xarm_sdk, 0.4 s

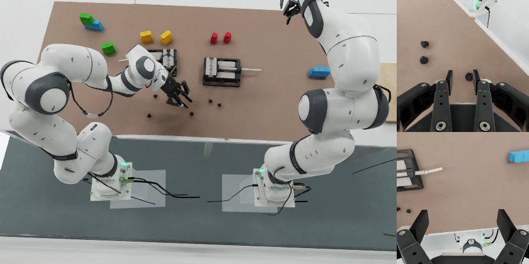R 527 -405 353, -8 -1 -100, -12 -99 2, 88. L 294 34 69, -39 -67 -64, -86 50 0, 34. Camera -206 -27 1177, 31 0 -95, 4 -100 1
right.set_servo_cartesian([526.9, -405.5, 352.9, 178.8, 4.4, -6.8])
right.set_gripper_position(848)
left.set_servo_cartesian([293.6, 33.9, 68.6, -179.6, -50.6, -120.4])
left.set_gripper_position(334)

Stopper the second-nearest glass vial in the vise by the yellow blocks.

left.set_servo_cartesian([266.5, 18.0, 53.9, -179.8, -54.7, -116.1])
left.set_gripper_position(331)
